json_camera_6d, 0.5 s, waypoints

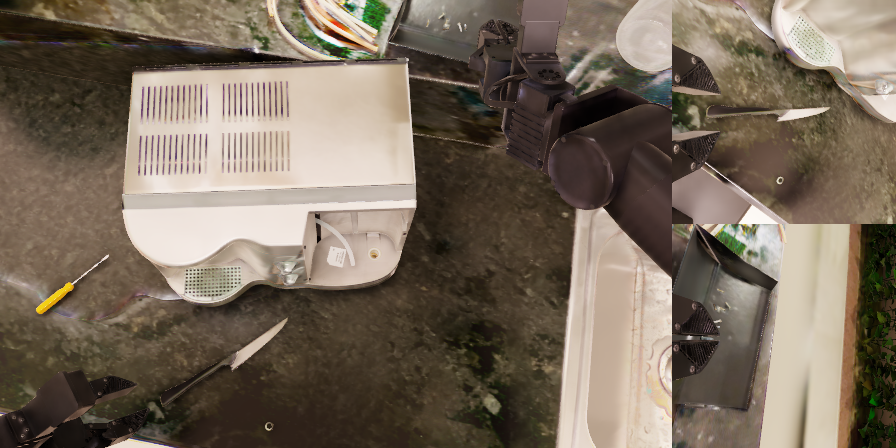R 210 -252 959, -1 -57 82, 100 1 2, 3. L -279 245 997, 47 -2 88, 52 81 -26, 34. Camera 1138, 0 -30 -96
{"right": {"position": [0.210, -0.252, 0.959], "rotation": [0.018, -0.822, -0.570, 1.000, 0.011, 0.015], "gripper": 0.003}, "left": {"position": [-0.279, 0.245, 0.997], "rotation": [0.709, -0.582, -0.398, 0.522, 0.812, -0.259], "gripper": 0.034}}

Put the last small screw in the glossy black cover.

{"right": {"position": [0.214, -0.280, 1.035], "rotation": [0.014, -0.824, -0.566, 1.000, 0.013, 0.005], "gripper": 0.000}, "left": {"position": [-0.279, 0.245, 0.998], "rotation": [0.709, -0.582, -0.398, 0.522, 0.813, -0.258], "gripper": 0.034}}
